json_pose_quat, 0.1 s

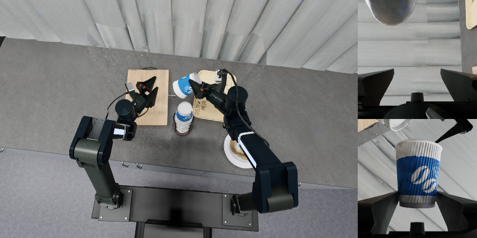R 442 -40 330, 64 75 -14, -43 51 75, 60. L 465 121 252, 86 -51 -1, -1 0 -100, 84. Camera 56 6 1002, 33 1 -94, 6 -100 1
{"right": {"position": [0.442, -0.040, 0.330], "rotation": [0.428, -0.003, 0.756, 0.496], "gripper": 0.060}, "left": {"position": [0.465, 0.121, 0.252], "rotation": [0.346, -0.357, 0.615, -0.612], "gripper": 0.084}}

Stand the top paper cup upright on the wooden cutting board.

{"right": {"position": [0.475, -0.053, 0.301], "rotation": [0.403, 0.182, 0.693, 0.569], "gripper": 0.057}, "left": {"position": [0.466, 0.121, 0.253]}}
